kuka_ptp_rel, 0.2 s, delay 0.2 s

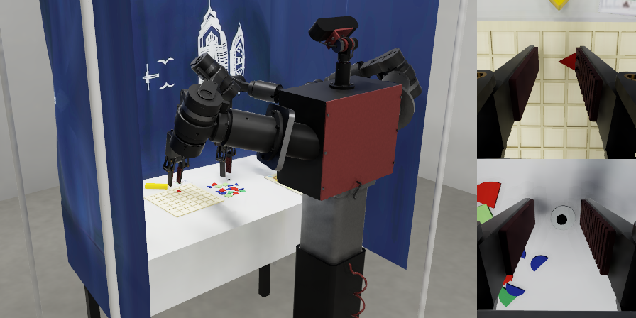R joints -23 86 100 -31 8 92 -3, 626 -148 37, 2 1 -100, 34 -94 0, 39. L joints -31 109 116 -47 135 61 -17, 640 95 55, 25 0 -97, 1 -100 0, 32. Camera -997 1147 850, 72 -60 -34, -64 -77 0

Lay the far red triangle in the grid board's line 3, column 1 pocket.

R: GRIP(38.9)
L: PTP_REL {A1 0.26, A2 -0.04, A3 -0.01, A4 0.33, A5 0.08, A6 0.00, A7 -0.11}
L: GRIP(33.0)
